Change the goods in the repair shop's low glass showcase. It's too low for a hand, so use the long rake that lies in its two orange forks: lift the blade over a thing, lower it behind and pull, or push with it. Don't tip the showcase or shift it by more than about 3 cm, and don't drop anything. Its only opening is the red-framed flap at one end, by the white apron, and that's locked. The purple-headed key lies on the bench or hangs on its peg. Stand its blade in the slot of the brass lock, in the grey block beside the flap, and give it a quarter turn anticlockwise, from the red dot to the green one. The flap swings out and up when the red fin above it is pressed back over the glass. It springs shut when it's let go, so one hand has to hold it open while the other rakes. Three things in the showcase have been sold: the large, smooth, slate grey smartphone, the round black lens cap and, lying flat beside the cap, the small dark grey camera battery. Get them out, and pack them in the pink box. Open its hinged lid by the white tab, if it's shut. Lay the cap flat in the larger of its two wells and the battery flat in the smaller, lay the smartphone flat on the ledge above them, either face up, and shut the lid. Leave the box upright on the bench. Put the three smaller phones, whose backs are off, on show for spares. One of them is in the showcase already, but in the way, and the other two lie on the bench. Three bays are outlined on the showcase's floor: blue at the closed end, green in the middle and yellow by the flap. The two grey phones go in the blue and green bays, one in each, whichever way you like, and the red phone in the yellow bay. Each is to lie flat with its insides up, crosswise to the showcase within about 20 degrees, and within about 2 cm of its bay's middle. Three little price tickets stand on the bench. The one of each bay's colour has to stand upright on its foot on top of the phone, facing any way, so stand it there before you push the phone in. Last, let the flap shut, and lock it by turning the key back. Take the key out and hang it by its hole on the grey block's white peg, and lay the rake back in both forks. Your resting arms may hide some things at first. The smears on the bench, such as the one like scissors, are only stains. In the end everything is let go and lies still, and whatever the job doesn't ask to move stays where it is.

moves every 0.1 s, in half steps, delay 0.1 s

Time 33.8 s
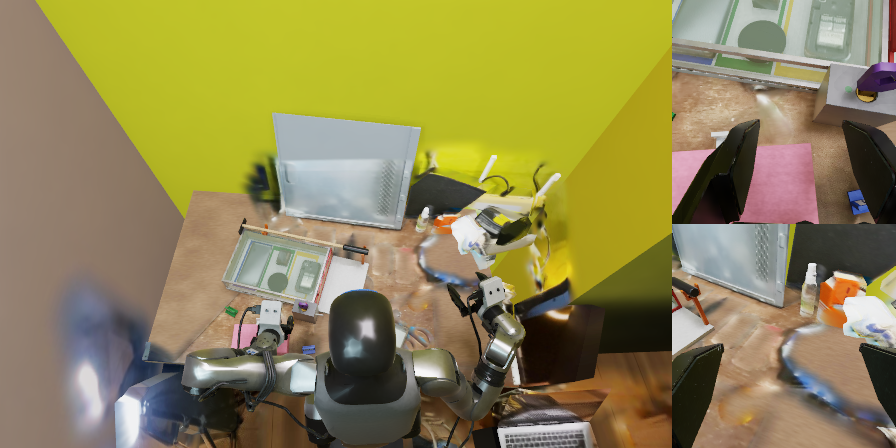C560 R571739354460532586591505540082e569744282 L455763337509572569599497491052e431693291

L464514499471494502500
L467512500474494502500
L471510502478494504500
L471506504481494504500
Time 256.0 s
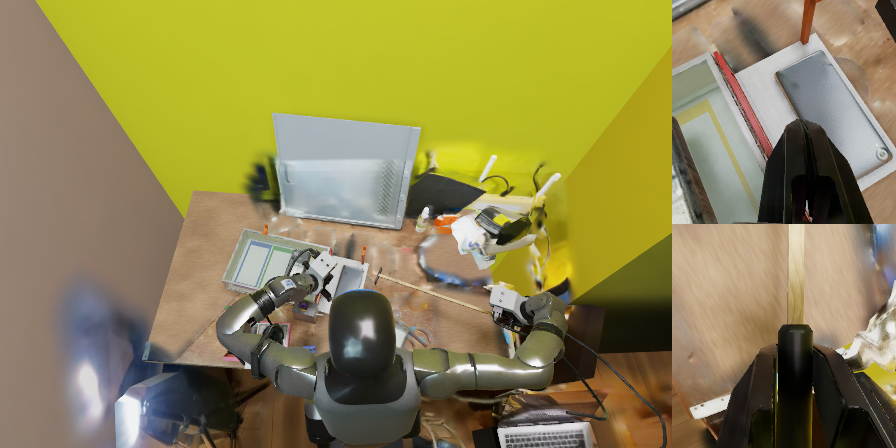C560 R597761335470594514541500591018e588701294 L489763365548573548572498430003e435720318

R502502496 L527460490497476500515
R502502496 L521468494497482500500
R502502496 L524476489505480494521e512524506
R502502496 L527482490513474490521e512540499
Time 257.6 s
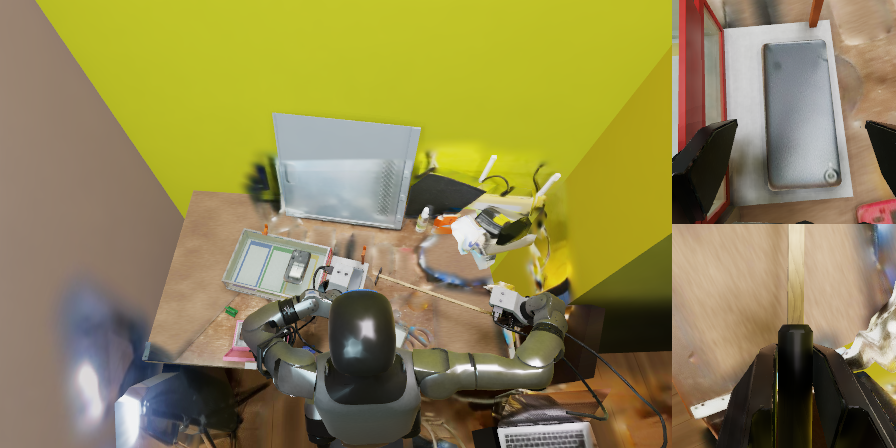C560 R597761334470594513541500591018e588701294 L498769359523578558594497466081e446735322

L506506505502496499500
L507506502502496499500
L507504502502496499500
L508502504
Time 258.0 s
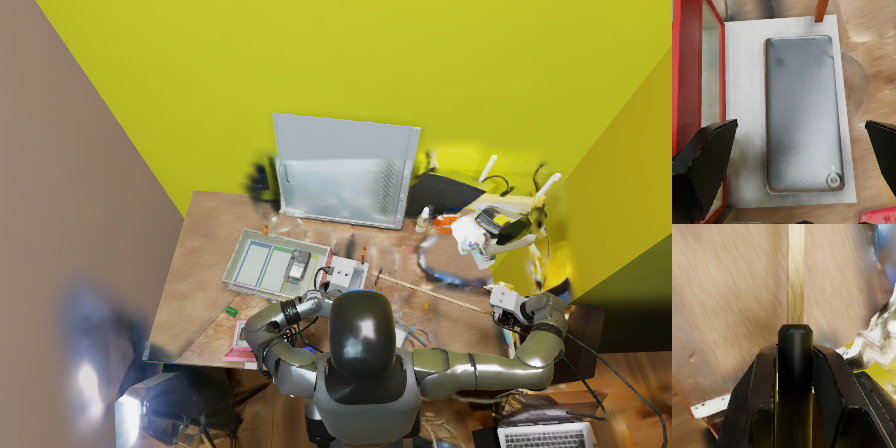C560 R597761334470594513541500591018e588701294 L498771359521579558595498468081e447736322

L508502504500498497500
L508502504500498497500
L510502503499498498500e512516496
L508502501e514518495
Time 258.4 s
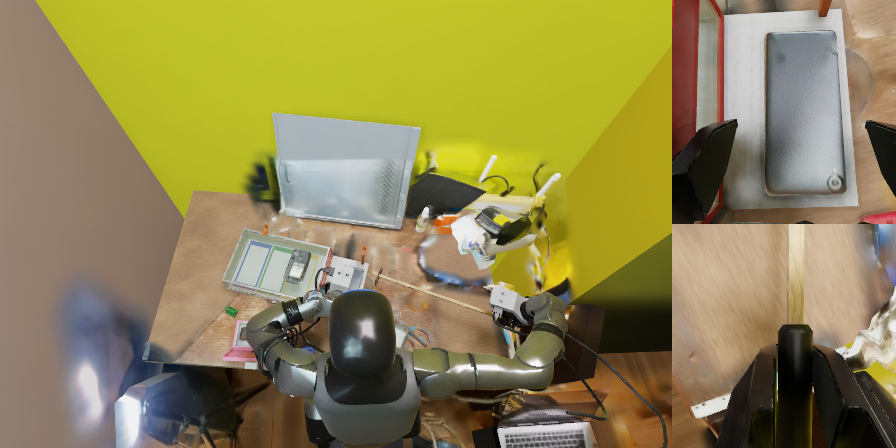C560 R597761334470594513541500591018e588701294 L499773359519580557595498470081e448737322

L506498505502498499500
L503496508
L509500506503498498500
L508502504502498499500
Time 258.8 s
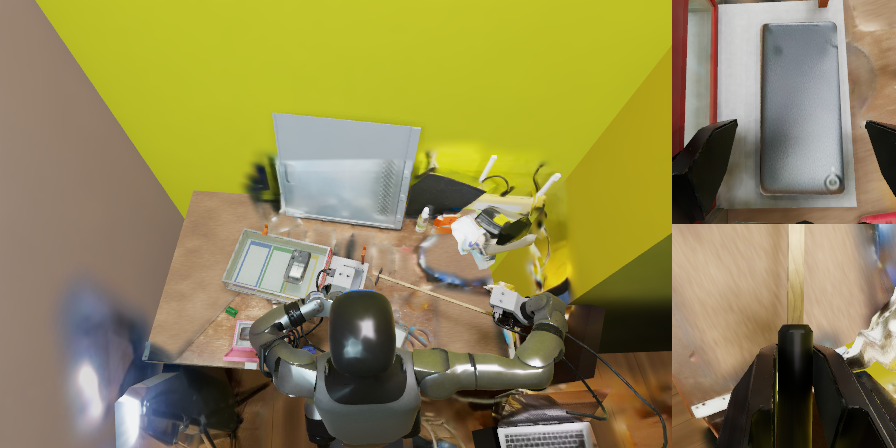C560 R597761334470595513541500591018e588701294 L499775359518581556596498471081e450739321

L510500503
L507498502
L508494504
L508492504
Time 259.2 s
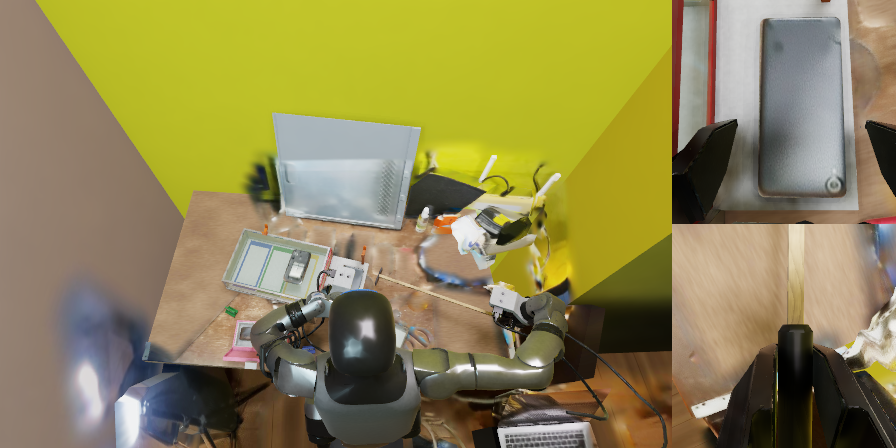C560 R597761334470595513541500591018e588701294 L499776359517581556596499472081e450740321

L508492504
L508492504
L508492504
L508492504
L508492504
L508492504
L507492502
L507492502
L507492502
L507492502
L507492502
L507492502
L507492502
L507492502
L507494502
L504496502
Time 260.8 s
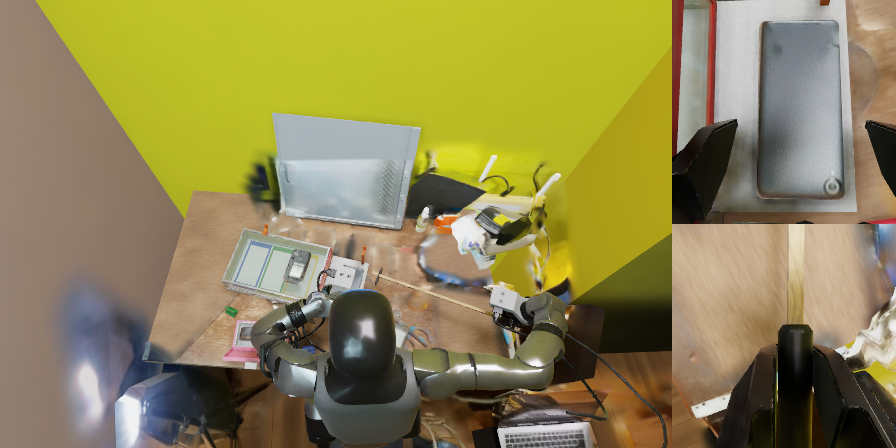C560 R597761334470595513541500591018e588701294 L499775359518581556596498472081e450740321

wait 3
L502500503
L501504504
L502508506
L499510506
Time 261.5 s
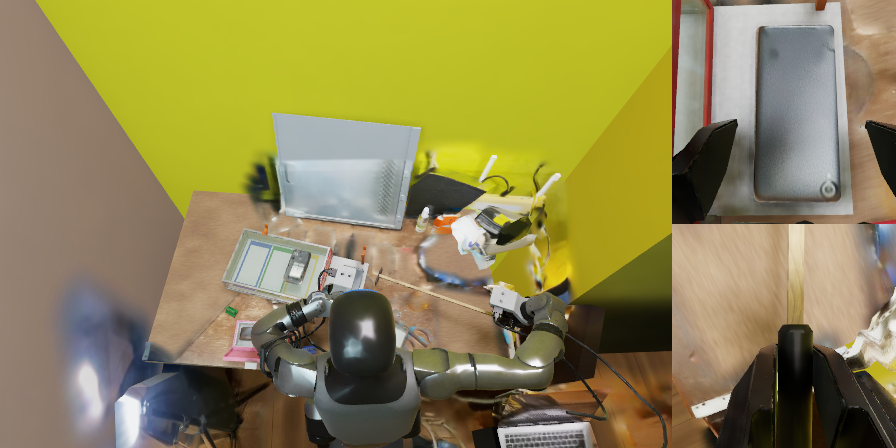C560 R597761334470595513541500591018e588701294 L500775359519580557596498472081e451740321

L498510504
L501510504
L501510504e510512493
L501512504e510514493
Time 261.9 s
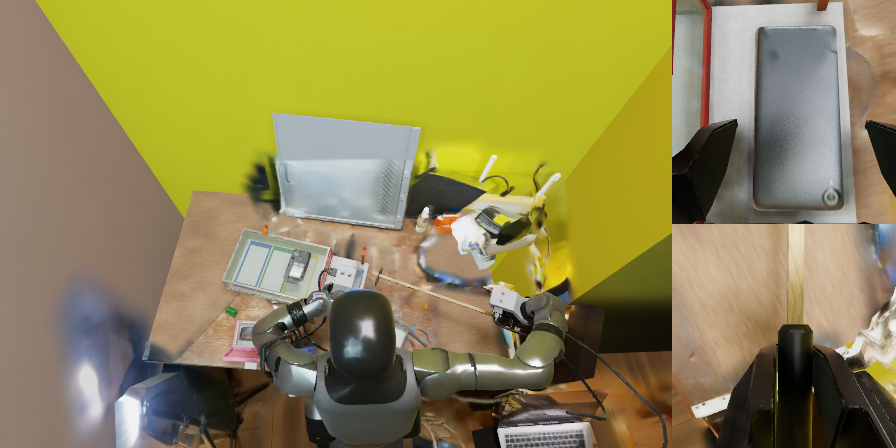C560 R597761334470595513541500591018e588701294 L500777360519580557596498472081e451741321

L498510507
L495508506
L498508504
L498510504
